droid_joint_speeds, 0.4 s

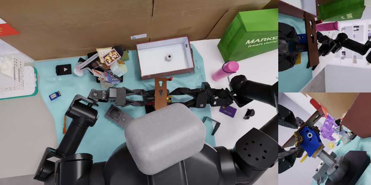R joints -60 -60 119 -80 -158 66 40, 241 -120 161, 9 100 0, -77 7 -63, 51. L joints 6 35 -22 -114 12 5 -66, 258 -15 161, -12 -96 -26, -99 13 -1, 22. Camera 139 44 1116, 16 -2 -99, -12 -99 0

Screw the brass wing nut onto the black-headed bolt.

[0.15, -0.32, -0.40, -0.60, 1.20, -1.08, 0.58, 0.43, 0.00, 0.00, 0.00, 0.00, 0.00, 0.00, 0.00, 1.00]
